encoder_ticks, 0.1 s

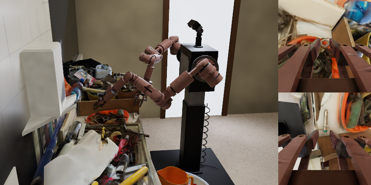R joints -11 123 59 -31 15 92 -29, 375 58 81, 31 -1 -95, 95 -2 31, 30. L joints -138 -87 141 -75 -10 65 -75, 666 128 110, 66 -26 -70, -3 -95 32, 25. Camera 552 1838 827, -10 -93 -34, -99 10 0
1924,3445,2720,1698,2214,3099,1716,30,472,1053,3648,1191,1934,2788,1193,25

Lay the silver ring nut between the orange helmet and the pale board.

1953,3449,2731,1693,2218,3132,1723,31,476,1056,3669,1256,1972,2687,1245,20
